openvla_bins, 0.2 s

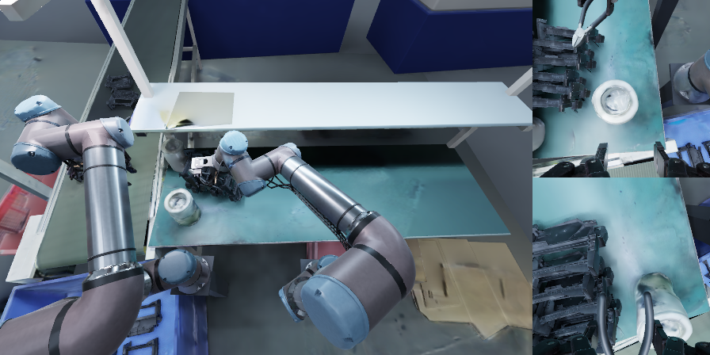R -221 8 872, -43 35 83, -39 76 -53, 57. L -487 0 754, 19 53 83, -2 84 -54, 50. Camera 1032, 2 -53 -85

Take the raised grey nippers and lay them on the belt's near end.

84 142 119 132 109 110 128 128 128 128 128 128 128 145
